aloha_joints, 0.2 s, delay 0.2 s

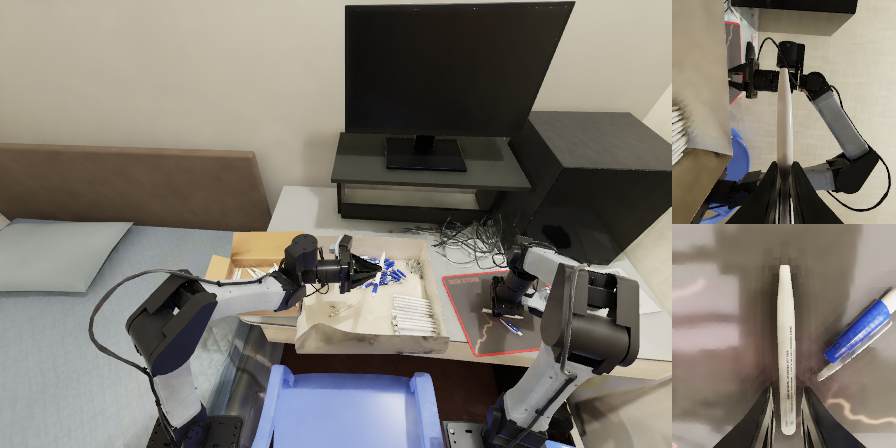R joints -18 105 67 -51 1 85, 305 -432 19, 0 -2 -100, -97 23 -1, 21. L joints -40 106 60 40 45 -90, 305 -79 208, 9 -99 -8, 8 -7 99, 9. Camera -105 -14 791, 70 4 -72, 3 -100 -3
[-0.698, 1.853, 1.045, 0.699, 0.781, -1.567, 0.09, -0.308, 1.835, 1.169, -0.896, 0.015, 1.492, 0.21]

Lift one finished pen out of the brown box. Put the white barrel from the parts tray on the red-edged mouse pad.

[-0.698, 1.853, 1.045, 0.699, 0.781, -1.567, 0.04, -0.303, 1.857, 1.178, -0.892, -0.033, 1.473, 0.22]
